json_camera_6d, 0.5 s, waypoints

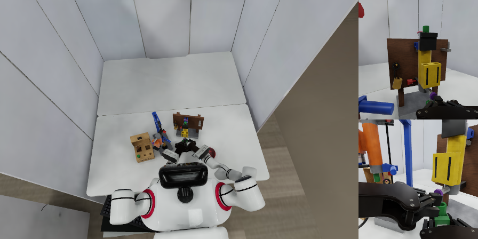R 41 154 1359, -67 -47 58, 72 -61 33, 30. L 37 144 1298, 44 -65 62, 90 37 -24, 0. Camera 1326, -2 -50 -87
{"right": {"position": [0.041, 0.154, 1.359], "rotation": [-0.194, -0.639, -0.744, 0.719, -0.608, 0.335], "gripper": 0.030}, "left": {"position": [0.037, 0.144, 1.298], "rotation": [0.080, -0.660, -0.747, 0.897, 0.375, -0.236], "gripper": 0.000}}

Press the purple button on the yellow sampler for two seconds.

{"right": {"position": [0.040, 0.154, 1.359], "rotation": [-0.196, -0.640, -0.743, 0.721, -0.608, 0.333], "gripper": 0.019}, "left": {"position": [0.026, 0.155, 1.286], "rotation": [0.078, -0.659, -0.748, 0.898, 0.373, -0.235], "gripper": 0.036}}
